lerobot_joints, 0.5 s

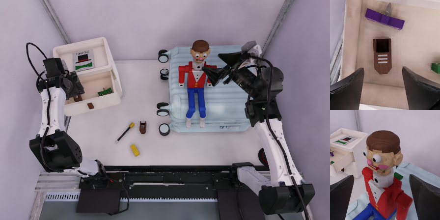R joints 4 58 62 10 -38 9, 314 -173 451, 71 68 20, 69 -72 0, 84. L joints 18 84 81 -47 -6 -6, 344 433 233, 57 29 -77, 44 -90 -1, 56. Camera -198 -24 971, 52 4 -85, 1 -100 -4
{"right_j1.pos": 4.4, "right_j2.pos": 58.0, "right_j3.pos": 61.9, "right_j4.pos": 10.1, "right_j5.pos": -38.1, "right_j6.pos": 8.6, "right_grip.pos": 99, "left_j1.pos": 17.8, "left_j2.pos": 84.1, "left_j3.pos": 80.8, "left_j4.pos": -47.5, "left_j5.pos": -6.3, "left_j6.pos": -5.7, "left_grip.pos": 66}

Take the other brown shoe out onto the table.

{"right_j1.pos": 4.4, "right_j2.pos": 58.0, "right_j3.pos": 61.9, "right_j4.pos": 10.1, "right_j5.pos": -38.1, "right_j6.pos": 8.6, "right_grip.pos": 100, "left_j1.pos": 18.4, "left_j2.pos": 87.2, "left_j3.pos": 77.9, "left_j4.pos": -41.3, "left_j5.pos": -6.1, "left_j6.pos": -5.2, "left_grip.pos": 66}
